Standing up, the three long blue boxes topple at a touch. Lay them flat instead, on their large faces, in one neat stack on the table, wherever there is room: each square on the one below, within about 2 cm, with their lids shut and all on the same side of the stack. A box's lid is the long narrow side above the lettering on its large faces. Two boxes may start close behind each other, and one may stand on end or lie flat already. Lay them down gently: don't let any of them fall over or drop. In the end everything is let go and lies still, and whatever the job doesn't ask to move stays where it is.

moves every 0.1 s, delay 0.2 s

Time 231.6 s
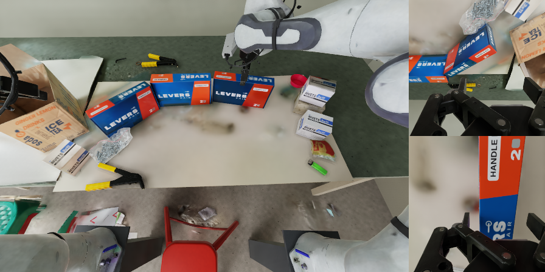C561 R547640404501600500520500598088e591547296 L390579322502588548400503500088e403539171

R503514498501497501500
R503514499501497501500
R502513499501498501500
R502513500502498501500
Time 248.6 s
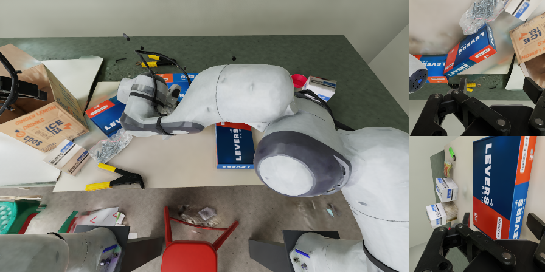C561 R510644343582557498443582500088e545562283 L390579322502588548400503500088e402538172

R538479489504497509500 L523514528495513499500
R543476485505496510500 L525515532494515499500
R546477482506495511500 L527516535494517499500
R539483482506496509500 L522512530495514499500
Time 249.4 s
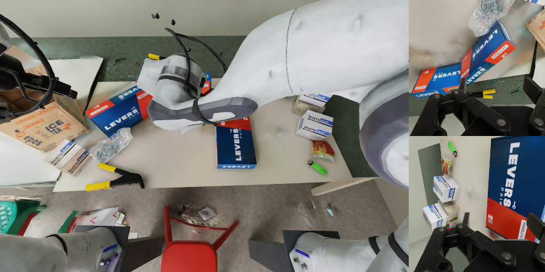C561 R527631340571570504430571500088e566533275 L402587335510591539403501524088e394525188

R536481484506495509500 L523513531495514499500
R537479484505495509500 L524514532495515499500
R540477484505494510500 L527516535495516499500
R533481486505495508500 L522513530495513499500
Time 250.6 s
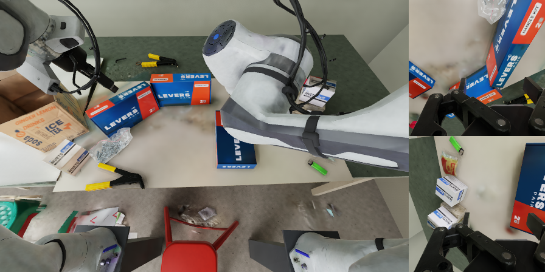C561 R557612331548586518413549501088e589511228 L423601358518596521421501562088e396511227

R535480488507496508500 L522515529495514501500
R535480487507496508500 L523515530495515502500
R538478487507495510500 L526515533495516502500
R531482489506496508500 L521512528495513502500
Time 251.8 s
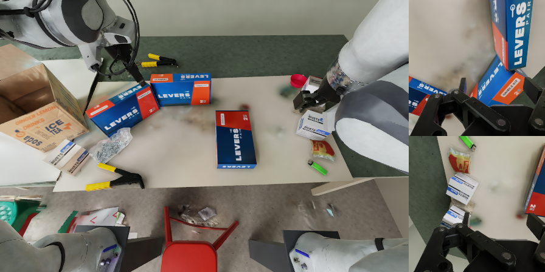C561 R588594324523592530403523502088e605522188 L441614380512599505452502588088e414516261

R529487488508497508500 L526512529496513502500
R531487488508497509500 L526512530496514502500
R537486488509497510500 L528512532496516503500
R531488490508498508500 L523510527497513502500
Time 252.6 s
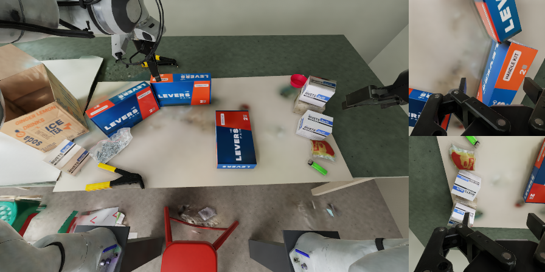C561 R607587318504592539400504501088e613535172 L455620394505600498476503597088e425528279

R516497495506499503500 L515506525498512503500
R508498498505500500500 L511504522498510503500
R502499499504500499500 L508502518499508503500
R501499500503500498500 L505501515499507503500
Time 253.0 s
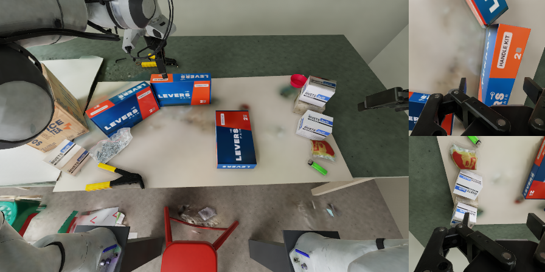C561 R612586316499591542400499500088e614539169 L461622400503600497486504599088e429534285

R501499500503500498500 L504500513499507503500
R501499501503500498500 L503500512499507503500
R501499500503500498500 L502501512499506503500
L501501511499506503500
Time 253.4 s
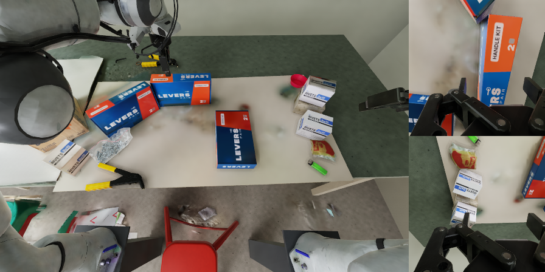C561 R612586317499590543400499500088e613539168 L463622403502600496491504599088e430537288

L499501509499505503500
Re503503498 L498501506499504502500
Re505501500 L497500504499503502500
L496500503499502502500
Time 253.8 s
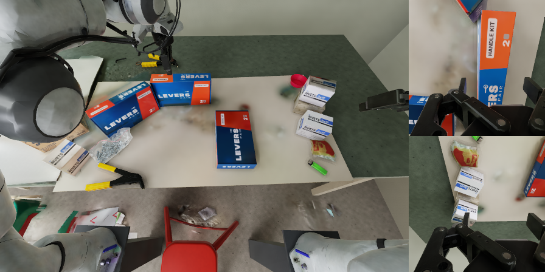C561 R612586316501589545400501501088e612540167 L464623405501600496494504600088e431540290

L496500502
L496500502
L497500502
L499501502
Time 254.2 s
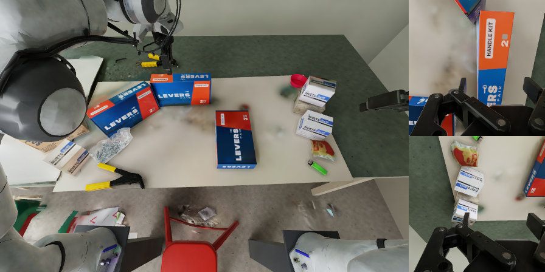C561 R612586316501589545400501500088e612541167 L464622405500600496494504600088e431541291

hold
hold
R502500501
R503500500
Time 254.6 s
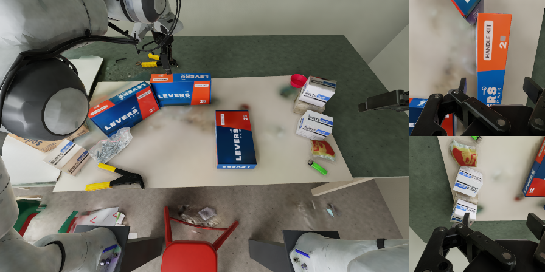C561 R611586316500589545400500500088e613541167 L464623406499600495495505600088e431542292

R503500500
R503499500
hold
hold
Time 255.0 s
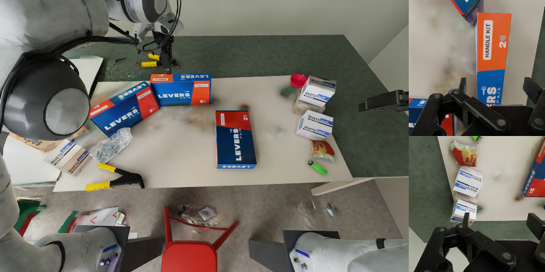C561 R612586316500589545400500500088e613541167 L464623406499600495495505600088e431542292

hold
hold
hold
hold
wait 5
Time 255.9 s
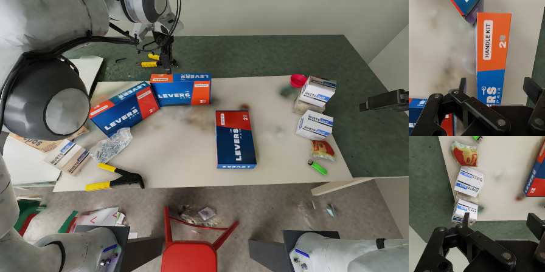C561 R612586316501589545400501500088e613541167 L464623406499600495495505600088e431542292

hold
L509508499
L519516500
L527528501
L531536503
L526533506
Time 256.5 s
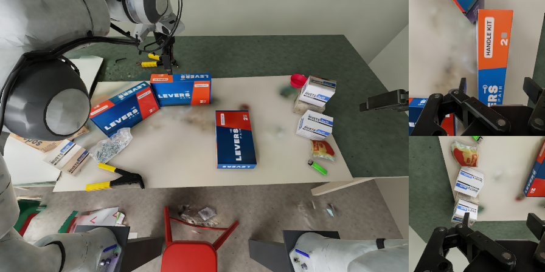C561 R612586316501589545400501500088e613541167 L467625405499600494497506600088e432543292

L518533508
L511529509502498500500
L506526509502497500500
L505520508502497500500
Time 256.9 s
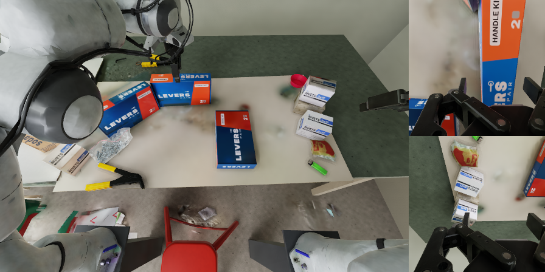C561 R612586316501589545400501500088e613541167 L472635405498600494498506600088e435547294

L504518506502497499500
L504517505502497499500
L504516504501497499500
L504516503501497499500
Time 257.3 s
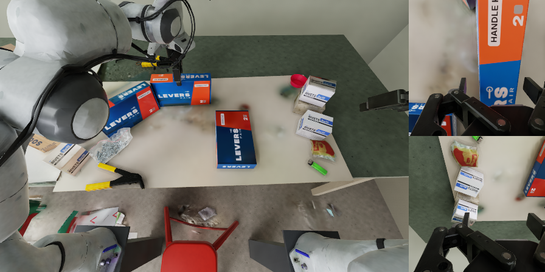C561 R612586316501589545400501500088e613541167 L473639406498600495498505600088e435549295

L503516503501497499500
L503516503501497499500
L503516503501497499500
L503513502501497499500
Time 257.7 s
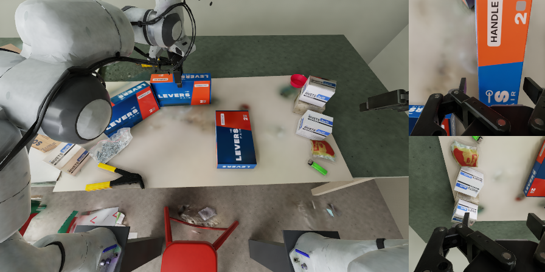C561 R612586316501589545400501500088e613541167 L473642406498600494498505600088e436550296

L503510502501497499500
L503507502501497499500
L502505502501497499500
L502505502501497499500
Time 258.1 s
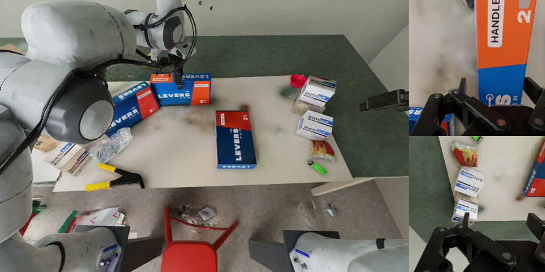C561 R612586316501589545400501500088e613541167 L473644406498600494498506600088e436550296

L502505502501497499500
L502505502501497499500
L502504501
L501503501
hold
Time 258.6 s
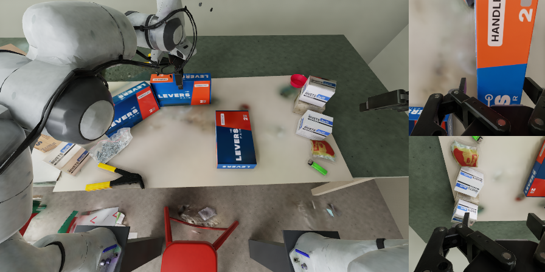C561 R612586316501589545400501500088e613541167 L473645406498600495496505600088e436551296

hold
hold
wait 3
L501499500500500499460
L501499500500500499460
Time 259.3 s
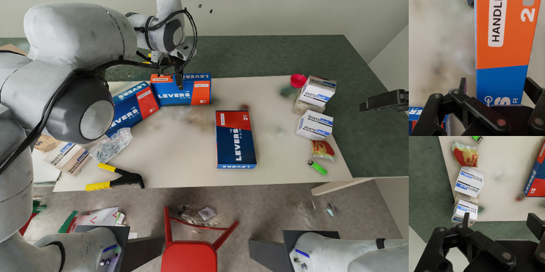C561 R612586316501589545400501500088e613541167 L473645406498600495495505600088e436551296

L501499500500500499460
L501499499500500499460
L501499499500500499460
L501499499500500499460
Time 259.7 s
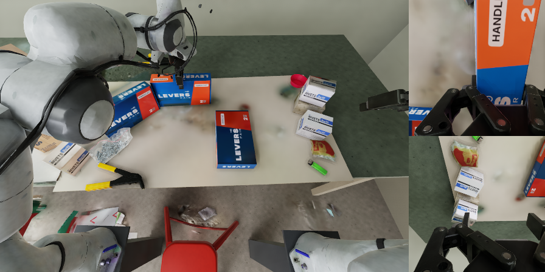C561 R612586316501589545400501500088e613541167 L473645406499600496495504600057e436551296

L501499499500500499460
L501499499500500499460
hold
hold
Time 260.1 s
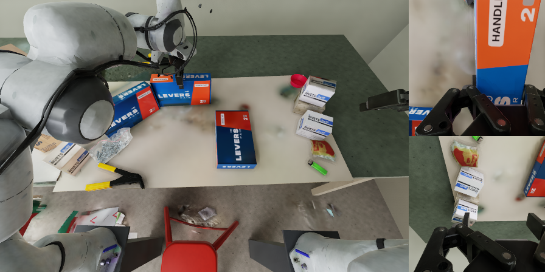C561 R612586316501589545400501500088e613541167 L473645406499600496495504600057e436551296

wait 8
L506486502499499500490
L512473506498498500490
L526458495496494500490
L538443486494491500490
L546435475494488500490
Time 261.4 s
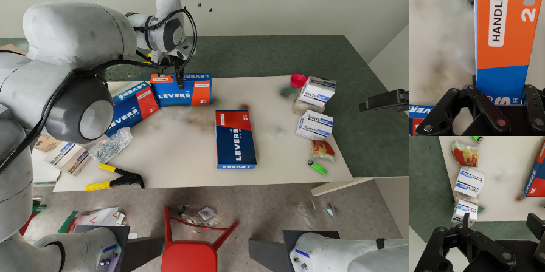C561 R612586316501589545400501500088e613541167 L475644405500600493494507600057e436551296

L549433467493486500490
L543440465494486500490
L535446465494487500490
L528451467494488500490
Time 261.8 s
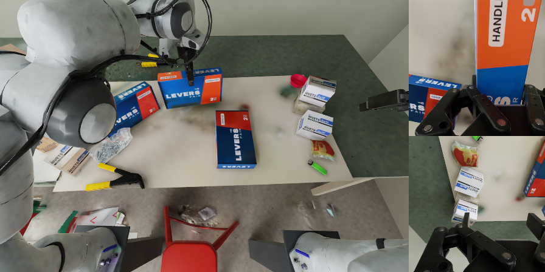C561 R612586316501589545400501500088e613541167 L490632396503599486482515597057e439550294

L516459477495491500490
L515461476495490500490
L518461473495489500490
L523459468494487499490
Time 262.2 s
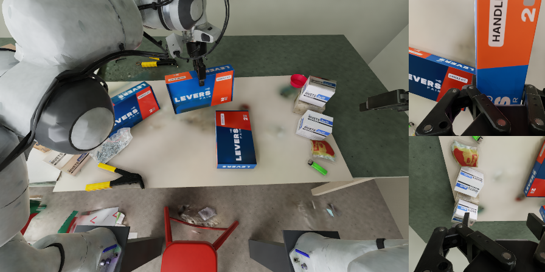C561 R612586316501589545400501500088e613541167 L498625388506598480473520594057e440547291

L518463472495490499490
L519463468494489499490
L519463465493487498490
L521463461492485498490
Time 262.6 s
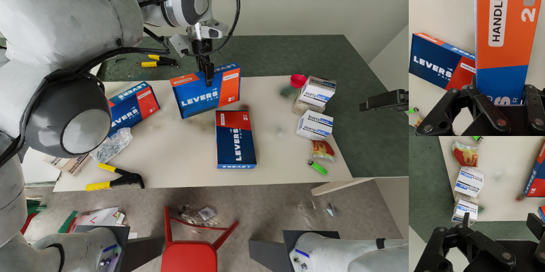C561 R612586316501589545400501500088e613541167 L505621381510597476464526590057e441544289

L523462458491483496490
L525462455490482496490
L520465461492484496490
L520468462492482495490
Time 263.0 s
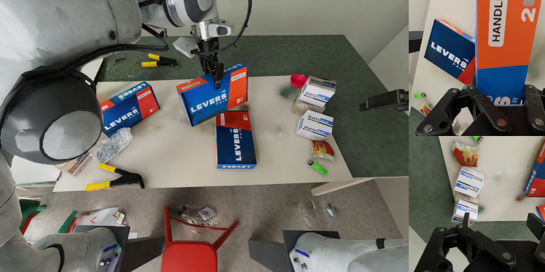C561 R612586316501589545400501500088e613541167 L514616369519593469451537579057e440540285

L522470462492479493490
L523473461491477491490
L523475459490476490490
L520478461490476489490
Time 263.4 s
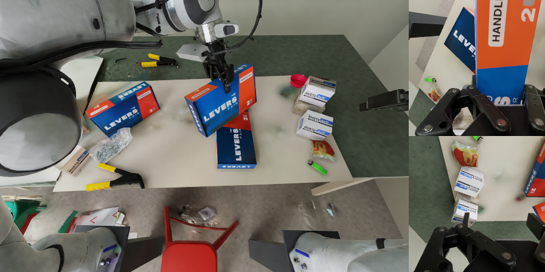C561 R612586316501589545400501500088e613541167 L521614360532588466440547565057e438533279

L518480463491475489490
L515483467492475488490
L514484470492475488490
L512487473493476487490
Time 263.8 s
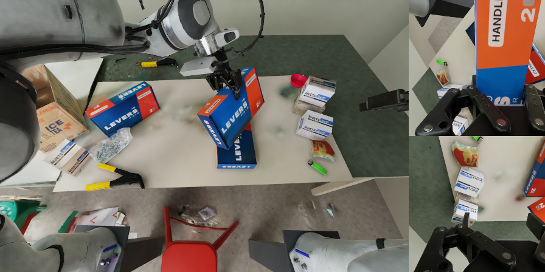C561 R612586316501589545400501500088e613541167 L527615352547582468433557547057e435528273

L511489477494476486490
L510492481495476486490
L509494485496477485490
L507498489498479484490
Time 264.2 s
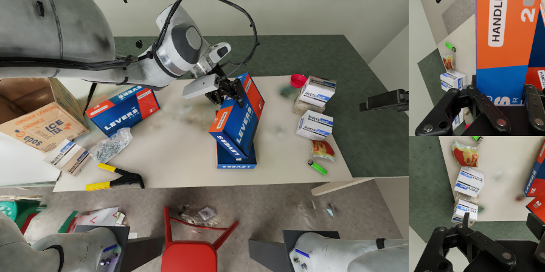C561 R612586316501589545400501500088e613541167 L530621345564574477430568524057e432523267

L507499493499482485490
L506495497500486487490
L508489500501491489490
L511482504502494490490
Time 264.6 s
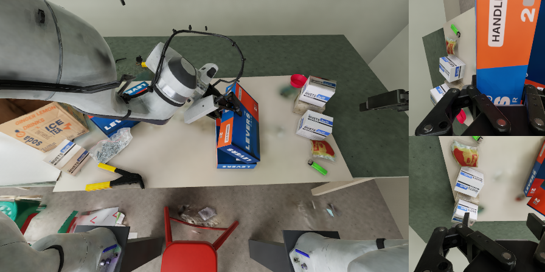C561 R612586316501589545400501500088e613541167 L529632341574566490434575506057e431521264

L514478506503497490490
L515476508503498491490
L516476509503499491490
L517477510503499491490
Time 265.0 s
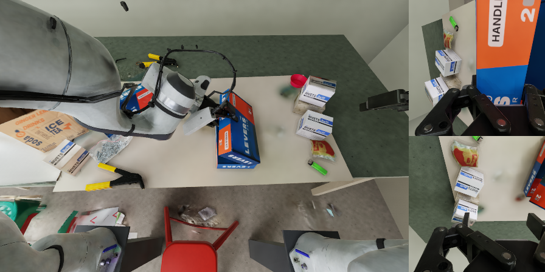C561 R612586316501589545400501500088e613541167 L527636340577564496436577501057e431521264

L518478510503499491490
L518479510503500491490
L519477511503500492490
L518475511502501492490
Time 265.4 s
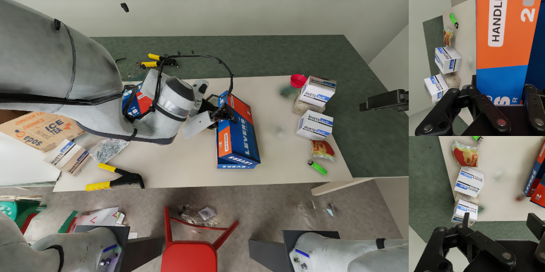C561 R612586316501589545400501500088e613541167 L527638340578562498438578500057e432521264

L518475511502501493490
L518475511502502493490
L517475511502502493490
L517474511502502493490
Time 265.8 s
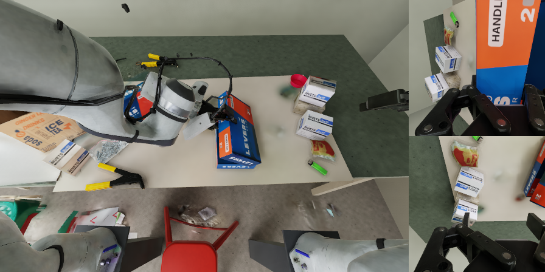C561 R612586316501589545400501500088e613541167 L527638340579562499438579499057e432522265

L517475511502502493490
L515478509502501494490
L511485506501501496490
L505494502
hold
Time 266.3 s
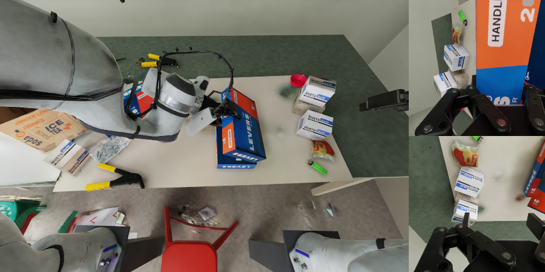C561 R612586316501589545400501500088e613541167 L531632343582557499443582502057e431522265

L498504498
L498504498
L498503498
L498502499
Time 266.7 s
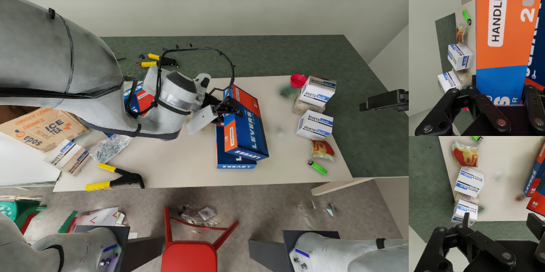C561 R612586316501589545400501500088e613541167 L532632343583556498444583502057e431522265

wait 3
L498505499
L498510499499499501490
L497514499
L498512499
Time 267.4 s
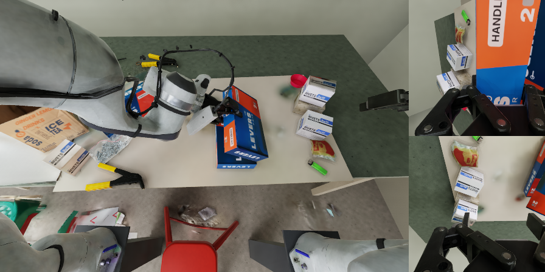C561 R612586316501589545400501500088e613541167 L532633343582557498443582502057e432522266

L498511499
L499510500
L499509500
L499510500
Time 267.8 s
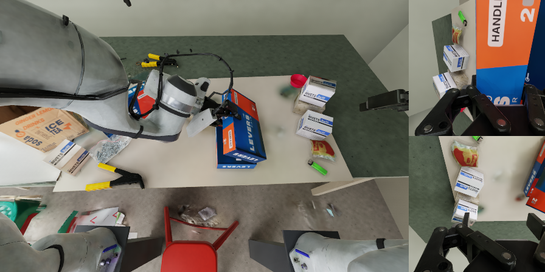C561 R612586316501589545400501500088e613541167 L531637342582557498443582501057e433523267

L499511500499498500490
L499508500
L499505500
L500503501
